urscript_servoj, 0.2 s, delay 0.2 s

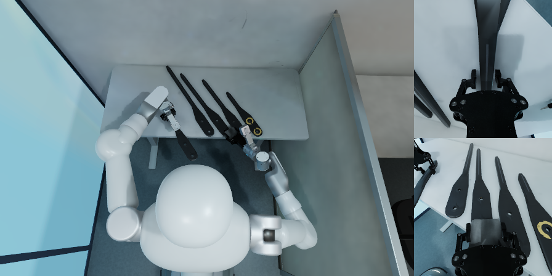R joints 7 45 -25 -106 41 25 7, 502 -153 52, 74 53 -42, 58 -81 -1, 57. L joints -92 16 123 -42 -7 -31 -59, 595 202 16, 13 -4 -99, -57 81 -11, 35. Camera -4 -19 1202, 38 0 -93, 5 -100 2
servoj([0.1204, 0.7850, -0.4330, -1.8482, 0.7176, 0.4403, 0.1262]) # right
rq_move(47) # right
servoj([-1.6053, 0.2855, 2.1460, -0.7367, -0.1308, -0.5327, -1.0235]) # left
rq_move(129) # left

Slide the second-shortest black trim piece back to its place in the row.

servoj([0.0622, 0.9011, -0.2554, -1.6961, 0.7980, 0.3600, 0.2278]) # right
rq_move(110) # right
servoj([-1.6626, 0.3521, 2.1615, -0.9428, -0.0717, -0.3649, -0.9714]) # left
rq_move(117) # left
